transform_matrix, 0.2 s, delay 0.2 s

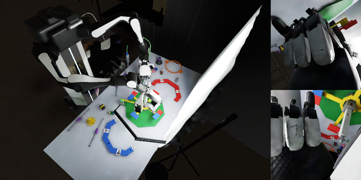R 593 23 210, -16 -33 -93, -65 -67 35, 95, tips 35 127 69, 35 6 77, 23 74 8, 39 72 -5, 53 72 -17. L 314 302 13, -37 -52 -77, 81 -58 1, 35, tips 30 -102 72, 31 -42 75, 20 -74 9, 32 -73 -5, 47 -73 -20. Camera 792 -290 1024, -36 40 -84, 74 67 0
right matrix: 0.741 -0.653 -0.158 0.593 -0.663 -0.674 -0.326 0.023 0.106 0.346 -0.932 0.210; gripper: 0.095; thumb: 0.035 0.127 0.069; index: 0.035 0.006 0.077; middle: 0.023 0.074 0.008; ring: 0.039 0.072 -0.005; little: 0.053 0.072 -0.017
left matrix: 0.452 0.811 -0.371 0.314 0.621 -0.584 -0.522 0.302 -0.640 0.006 -0.768 0.013; gripper: 0.035; thumb: 0.030 -0.102 0.072; index: 0.031 -0.042 0.075; middle: 0.020 -0.074 0.009; ring: 0.032 -0.073 -0.005; little: 0.047 -0.073 -0.020

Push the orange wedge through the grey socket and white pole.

right matrix: 0.742 -0.652 -0.158 0.593 -0.662 -0.675 -0.326 0.023 0.106 0.346 -0.932 0.210
left matrix: 0.450 0.810 -0.375 0.313 0.622 -0.586 -0.519 0.302 -0.641 0.001 -0.768 0.010; gripper: 0.000; thumb: 0.031 -0.093 0.069; index: 0.031 -0.051 0.072
